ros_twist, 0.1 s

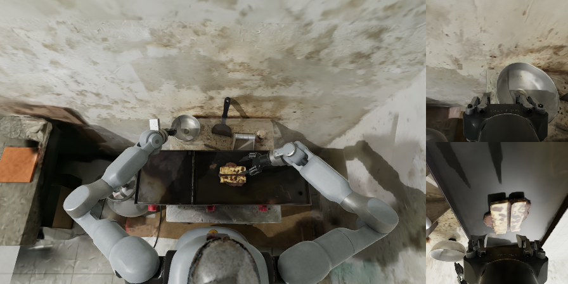R 422 -125 154, -1 68 -73, -100 4 5, 61. L 645 241 101, 58 -15 -80, 0 -98 18, 43. Camera 74 30 1326, 38 -1 -93, 1 -100 2

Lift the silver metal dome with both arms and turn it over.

right_twist: {linear: {x: 0.021, y: 0.027, z: 0.033}, angular: {x: 0.47, y: 0.49, z: -0.25}}
right_gripper: {position: 0.062}
left_twist: {linear: {x: 0.048, y: 0.004, z: -0.083}, angular: {x: 0.00, y: 0.00, z: 0.00}}
left_gripper: {position: 0.042}
